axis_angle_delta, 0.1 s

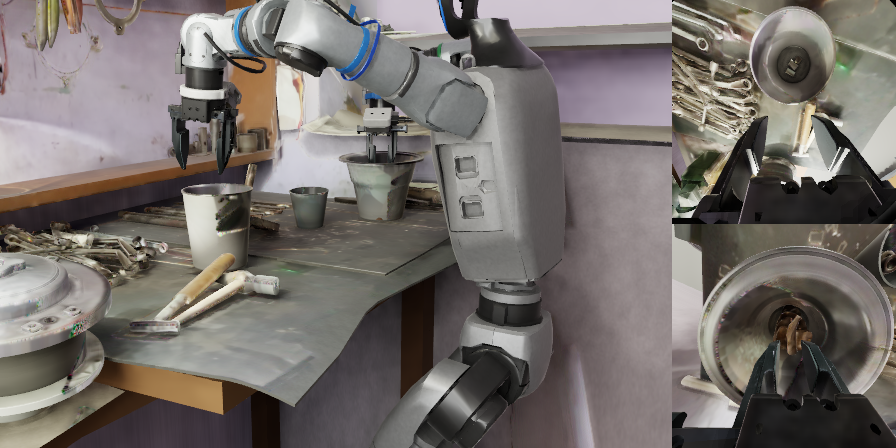R 289 -223 100, -6 11 -99, 92 40 -1, 24. L 305 247 156, 15 -6 -99, -93 -34 -12, 49. Camera -367 951 272, 53 -82 -21, -84 -54 -1

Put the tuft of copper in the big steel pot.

right position: 0.2 -0.2 1.8; rotation: 0.02 -0.32 -0.95 12.5; gripper: 2.5
left position: 0.0 0.0 0.0; gripper: 5.0
